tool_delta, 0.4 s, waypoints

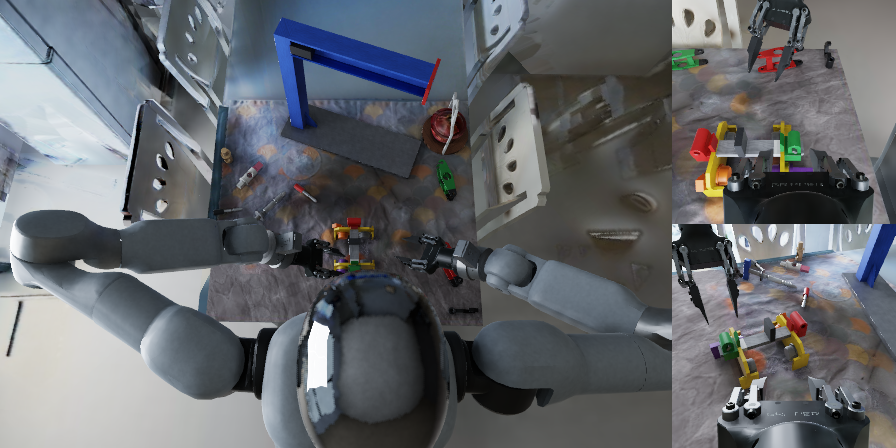R 160 1119 300, -67 65 35, 43 -5 90, 49. L 7 1119 257, 71 70 0, -1 0 -100, 45. Camera 1217, -1 95 31, 100 1 0

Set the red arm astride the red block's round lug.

R440501443459510534501 L500500500500500500501
